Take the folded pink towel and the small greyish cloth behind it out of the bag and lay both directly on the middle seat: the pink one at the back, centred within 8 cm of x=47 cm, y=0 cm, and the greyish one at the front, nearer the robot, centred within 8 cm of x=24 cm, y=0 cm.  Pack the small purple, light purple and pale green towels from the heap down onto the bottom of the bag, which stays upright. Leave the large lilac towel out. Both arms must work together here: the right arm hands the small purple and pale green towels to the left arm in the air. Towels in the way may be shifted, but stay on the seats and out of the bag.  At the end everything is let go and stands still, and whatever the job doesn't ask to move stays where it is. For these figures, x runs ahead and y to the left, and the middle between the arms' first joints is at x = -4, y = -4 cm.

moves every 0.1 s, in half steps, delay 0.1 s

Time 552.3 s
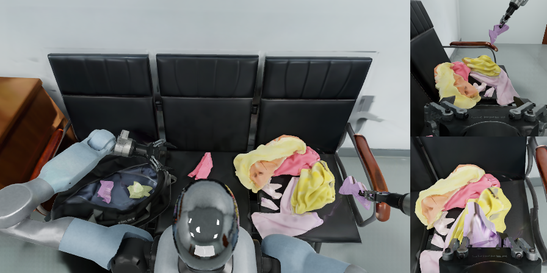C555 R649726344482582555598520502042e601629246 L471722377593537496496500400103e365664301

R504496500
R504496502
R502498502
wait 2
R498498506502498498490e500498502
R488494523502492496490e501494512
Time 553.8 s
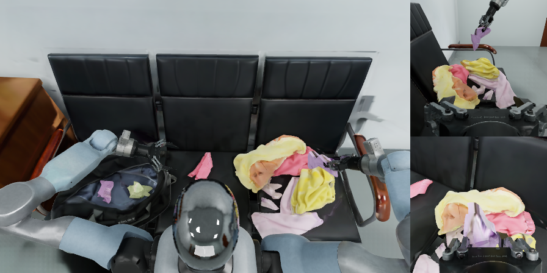C555 R611725381466580550584502555042e602623271 L471722377593537496496500400103e366664302

R278538571511438507490e507504602
R265538550511438511490e509512604
R259536527511442517490e507520602
R259526501512444523490e507526598
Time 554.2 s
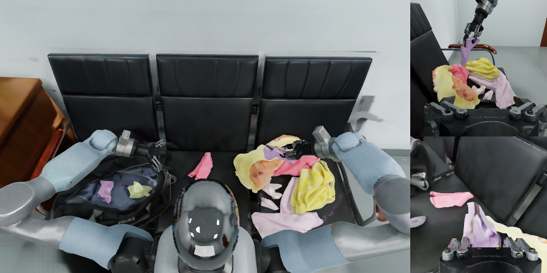C555 R565732393442573537553500585042e604624291 L471722377593537496496500400103e366664302

R270518478510448527490e508532592
R285504461508452532490e508538586
R308494449506458532490e507540578
R336484445506466530490e507538566
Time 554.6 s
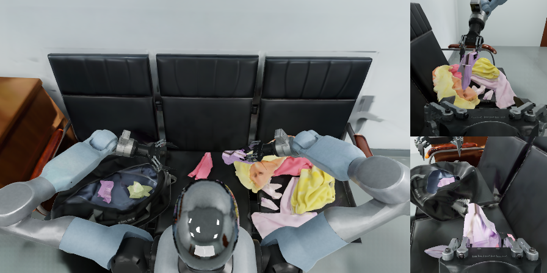C555 R522733387419556517521501598042e605631308 L471722377593537496496500400103e366664302

R362476445504472528490e506536554
R392476451504476526490e503530544
R425480463503484520490e502524532
R458488479501492510490e501514518
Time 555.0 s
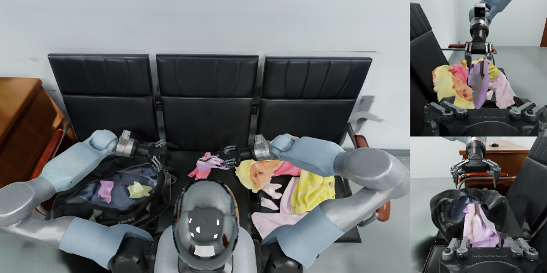C555 R501728379409542505506500600042e606636317 L471722377593537496496500400103e366664302

R481494489e500506506
R496498498
hold
hold
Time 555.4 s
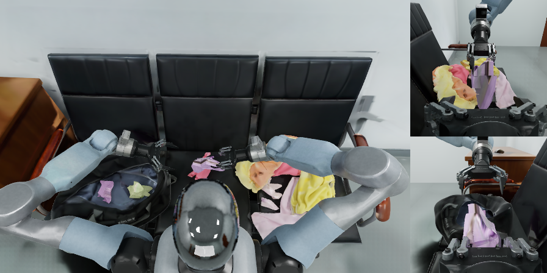C555 R497727377408539503503500600042e606637319 L471722377593537496496500400103e366664302

hold
hold
L512504503e505494508
L546518505502498502500e516480531
L586536502e530468558
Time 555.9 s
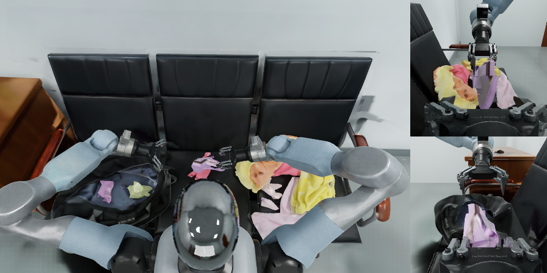C555 R497727377408539503503500600041e606637319 L474723379593537499498501400103e368663306

L609546488e541468577
L605546479496504500500e541478577
L575534477496504500500e530488554
L535516484e514496525
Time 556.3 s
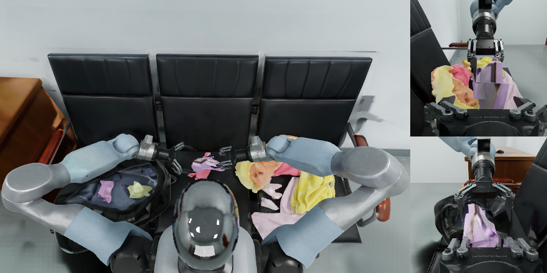C555 R497727377408539503503500600041e606637319 L493731377593537498497501400103e373658316

L508504493
hold
hold
hold
L502498500500500500460
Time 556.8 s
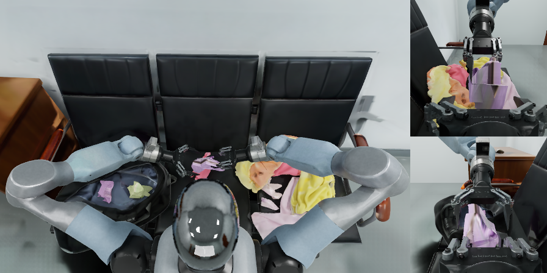C555 R497727377408539503503500600041e606637319 L494732377593537497497500400103e374658318

L502498500500500500460
L500498500500500500460
L500498498500502500460
R500498504 L502498494498502500460
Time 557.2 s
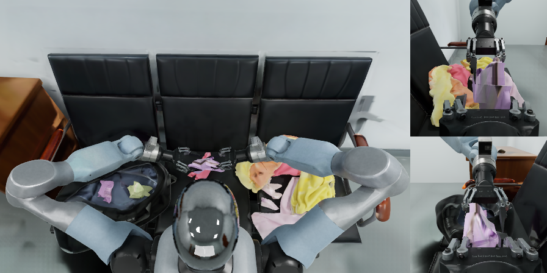C555 R497727376408539502503500600041e606638319 L494732378593537498498500400064e374658318

R500498504 L503498492498502500460
R500498504 L504500494500502500460
R500498504 L504500494500502500460
R500498504 L504498494
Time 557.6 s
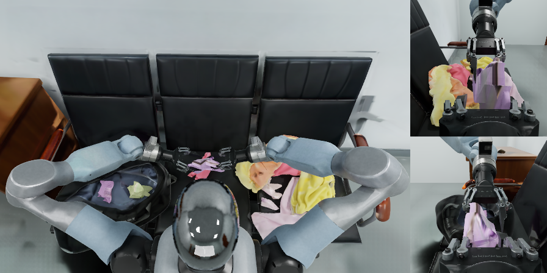C555 R497727376408539502503500600041e606638319 L494732378593537498498500400063e374658319

R500498504 L504498494
R500498504500502500540 L504498494
R500496504500502500540 L504498494
R500496504500500500539 L502498494
R500498500500498500520
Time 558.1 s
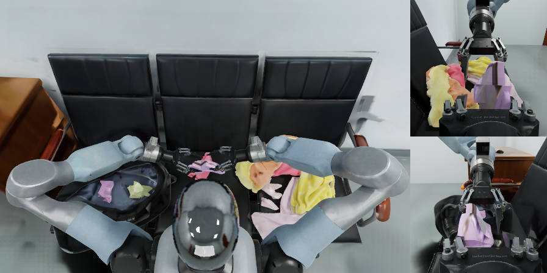C555 R497727377408539503504500600078e606637318 L495732376593537496496499400062e375658319

R500500498500500500507 L498500504
L498500504
L498500504
hold
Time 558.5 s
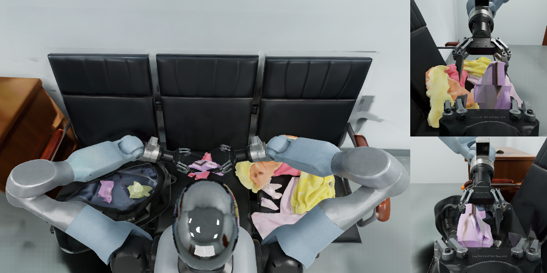C555 R497727376408539503503500600084e606637318 L495731376593537496496500400062e375658319

hold
hold
L462478501498490506490
L422454499497482512490
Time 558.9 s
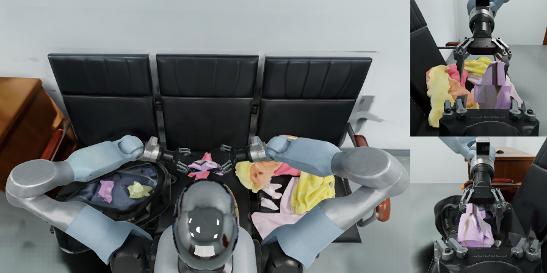C555 R497727376408539503504500600084e606637318 L493731376592539498498499400062e373658316

L408436498499478514490
L410434498499478514490
L410432496499480514490
L410432498501480514490
